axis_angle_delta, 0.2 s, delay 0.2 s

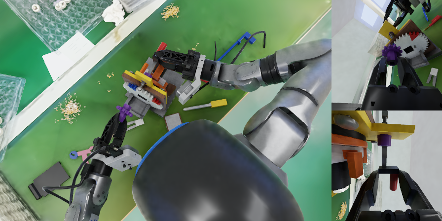R 273 -141 190, 87 50 -3, 1 3 100, 34. L 230 26 182, 47 -86 -18, -58 -16 -80, 18. Camera 91 14 765, 14 -13 -98, -69 -72 0

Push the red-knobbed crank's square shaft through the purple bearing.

right position: -0.1 0.3 0.0; rotation: -0.45 -0.60 -0.67 0.2; gripper: 0.0
left position: 0.0 0.0 0.0; rotation: -0.23 0.95 -0.23 0.1; gripper: 0.0
